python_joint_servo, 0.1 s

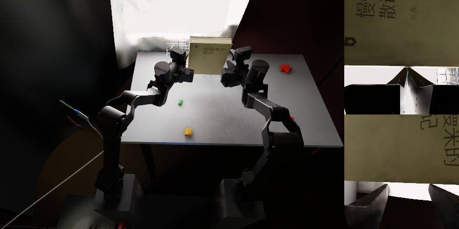R joints -1 96 55 39 -21 -90, 502 -196 250, 94 35 -3, 3 1 100, 54. L joints -27 114 68 54 2 93, 515 -12 248, 87 -47 14, 15 -1 -99, 0. Camera -195 11 852, 55 3 -83, 5 -100 0
right.servo_j([-0.010, 1.674, 0.961, 0.683, -0.369, -1.579])
right.gripper.move(0.054)
left.servo_j([-0.463, 1.987, 1.178, 0.945, 0.031, 1.630])
left.gripper.move(0.000)

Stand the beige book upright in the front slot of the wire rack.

right.servo_j([0.018, 1.710, 1.007, 0.708, -0.383, -1.574])
left.servo_j([-0.457, 1.988, 1.200, 0.946, 0.049, 1.643])
